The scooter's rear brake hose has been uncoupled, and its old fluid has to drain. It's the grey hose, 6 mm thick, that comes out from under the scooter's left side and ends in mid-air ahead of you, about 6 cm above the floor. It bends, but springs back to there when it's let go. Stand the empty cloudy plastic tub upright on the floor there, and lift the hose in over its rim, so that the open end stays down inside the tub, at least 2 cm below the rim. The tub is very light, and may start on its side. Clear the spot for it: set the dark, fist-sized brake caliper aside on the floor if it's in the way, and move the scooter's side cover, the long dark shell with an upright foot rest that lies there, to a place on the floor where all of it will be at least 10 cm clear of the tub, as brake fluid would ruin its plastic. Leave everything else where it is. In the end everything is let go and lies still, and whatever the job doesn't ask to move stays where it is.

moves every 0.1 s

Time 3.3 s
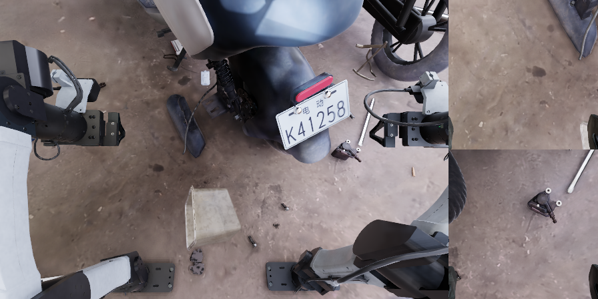C559 R603604324499587549600501500098 L435605324500588547600500500098

L505508511501498497460
L510517523501497495460
L514523531502496493474
L515524539503494491494
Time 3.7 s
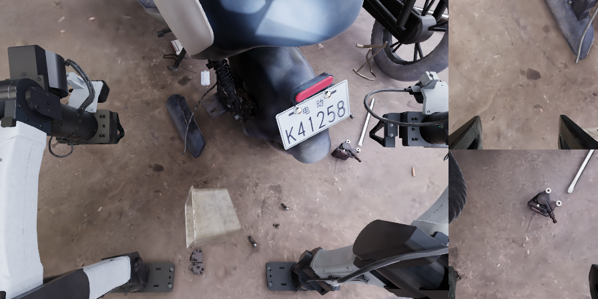C559 R603604324499587549600501500098 L438611329502589545600496502055

L515523542504493490500
L516520542506493490500
L517520542506493490500
L518520543506493489500
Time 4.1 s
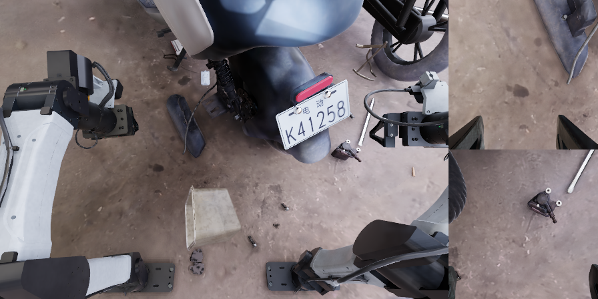C559 R603604324499587549600501500098 L442619339506588547599489508053

L517519542506493489500
L518521543506493489500
L519522542506493489500
L519520542506494489500
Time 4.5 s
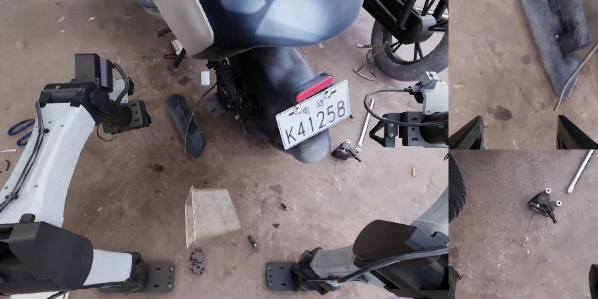C559 R603604324499587549600501500098 L446626349510587549597481513053

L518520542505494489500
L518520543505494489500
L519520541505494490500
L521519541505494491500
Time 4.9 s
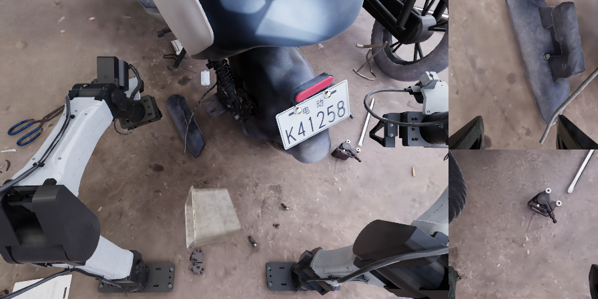C559 R603604324499587549600501500098 L451635361515585551594472519053

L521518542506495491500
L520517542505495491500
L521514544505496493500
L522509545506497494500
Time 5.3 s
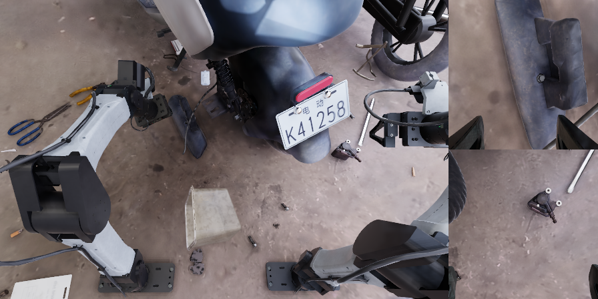C559 R603604324499587549600501500098 L457644371518584551591467523053

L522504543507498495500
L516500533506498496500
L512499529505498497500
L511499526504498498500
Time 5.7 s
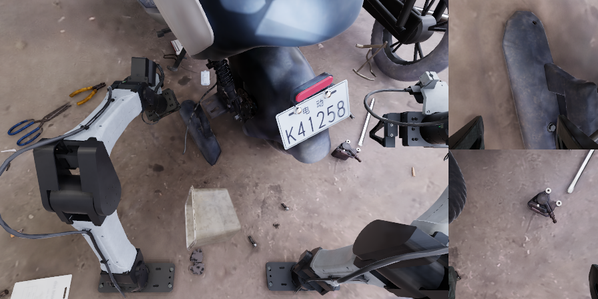C559 R603604324499587549600501500098 L462647380520582554590463523053

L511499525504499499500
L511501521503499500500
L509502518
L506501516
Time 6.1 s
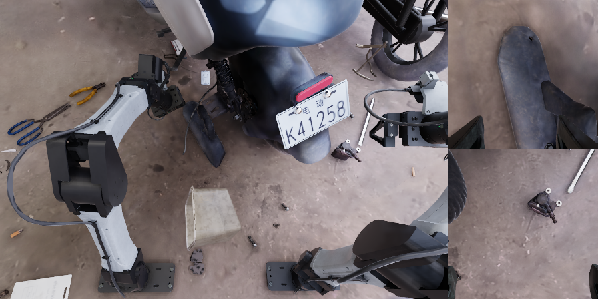C559 R603604324499587549600501500098 L465648384521581554590462522053

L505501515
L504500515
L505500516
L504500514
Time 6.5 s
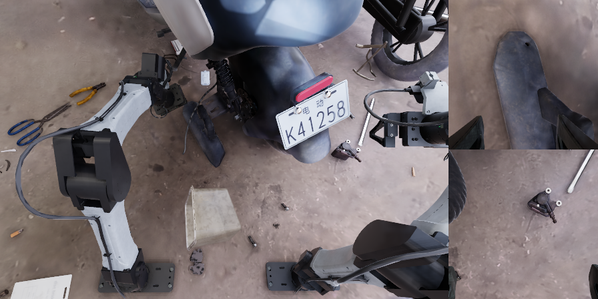C559 R603604324499587549600501500098 L466648387521581555590462523053

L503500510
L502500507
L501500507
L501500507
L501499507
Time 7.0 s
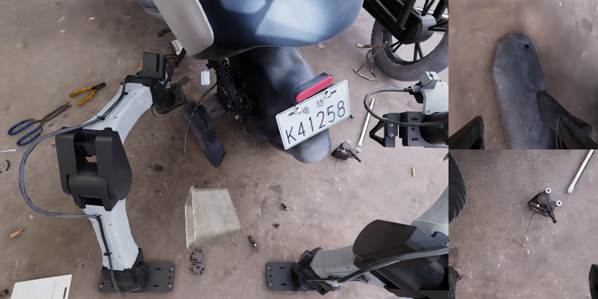C559 R603604324499587549600501500098 L466649388520581555590462523053

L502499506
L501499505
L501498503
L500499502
